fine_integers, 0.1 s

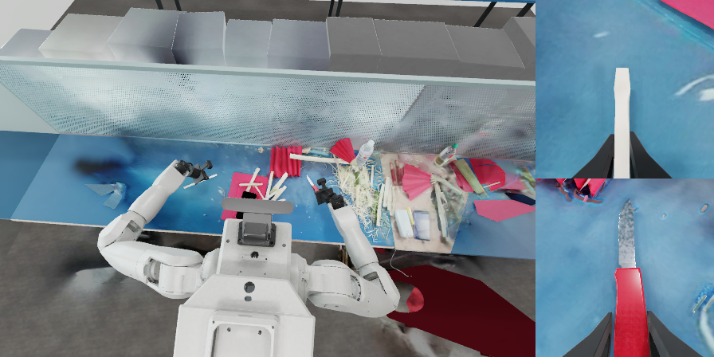R 545 -290 16, 62 33 -71, 47 -88 0, 27. L 578 355 51, 24 -40 -89, -87 -50 -2, 12. Camera -85 -45 1314, 47 3 -88, 6 -100 0
54549,-28969,1585,-26644,-6619,-10964,2671,57836,35477,5123,24614,-14322,6177,1164

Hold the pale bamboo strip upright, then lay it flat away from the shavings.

54690,-29216,1752,-26709,-6656,-11006,2166,57634,35710,2826,24502,-14397,6032,731
